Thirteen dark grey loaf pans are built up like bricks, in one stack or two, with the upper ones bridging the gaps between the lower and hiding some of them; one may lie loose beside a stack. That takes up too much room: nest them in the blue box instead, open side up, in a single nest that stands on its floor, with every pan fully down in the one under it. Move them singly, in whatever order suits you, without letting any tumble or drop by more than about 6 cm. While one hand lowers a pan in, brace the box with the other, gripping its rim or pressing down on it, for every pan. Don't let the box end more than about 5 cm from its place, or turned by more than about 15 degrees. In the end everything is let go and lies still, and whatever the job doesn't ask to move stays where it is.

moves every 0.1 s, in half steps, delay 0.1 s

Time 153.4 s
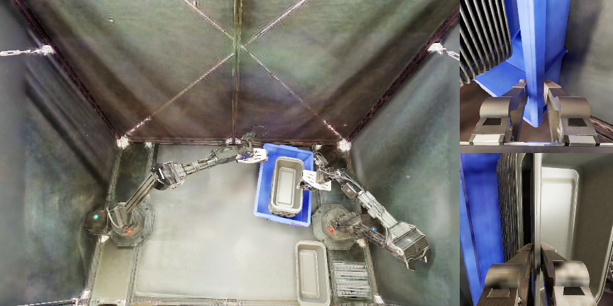C563 R576772341452587507414451517006 L545789384564574522423561519016

R520468496500500500537
R506452492500498500527
R484440490503496501507
R460440460503474501500
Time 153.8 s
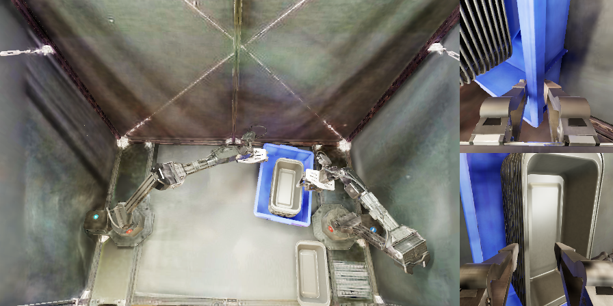C563 R578766340452587506414451518041 L545789384564574521423561519016

R446442435503454501500
R447456424503438501500
R455470422501428502500
R465484429499424503500
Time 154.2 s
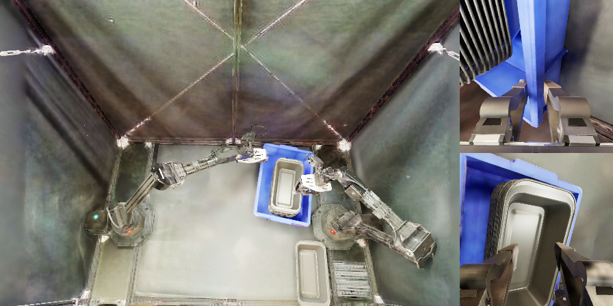C563 R570759328452587491414451487041 L545789384564574521423561519016

R471490434499424503500
R475494434499424503500
R477494434499424503500
R479498433497424503500
